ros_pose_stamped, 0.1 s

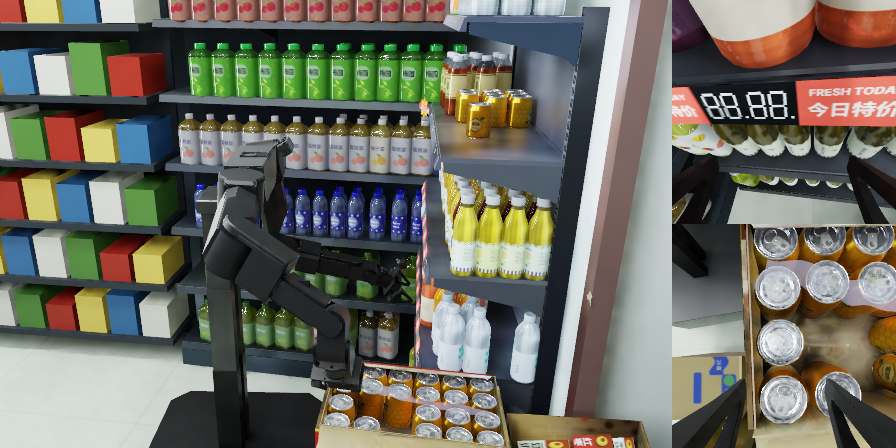R 382 -562 -463, 8 47 -88, 98 -18 0, 62. L 615 276 -644, 85 9 -51, 0 -98 -18, 99. Base. Camera 403 -1657 324, -3 94 -34, 100 3 0
right_pose: {position: {x: 0.3820, y: -0.5620, z: -0.4631}, orientation: {x: -0.744, y: -0.622, z: -0.188, w: 0.158}}
right_gripper: {position: 0.0615}
left_pose: {position: {x: 0.6152, y: 0.2756, z: -0.6440}, orientation: {x: -0.868, y: 0.043, z: -0.488, w: 0.077}}
left_gripper: {position: 0.0994}
base: {forward: 0.0000, left: 0.0000, turn_left: 0.000}

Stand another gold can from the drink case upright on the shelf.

right_pose: {position: {x: 0.3902, y: -0.5617, z: -0.4699}, orientation: {x: -0.733, y: -0.633, z: -0.192, w: 0.155}}
right_gripper: {position: 0.0626}
left_pose: {position: {x: 0.6152, y: 0.2758, z: -0.6439}, orientation: {x: -0.869, y: 0.043, z: -0.487, w: 0.078}}
left_gripper: {position: 0.0992}
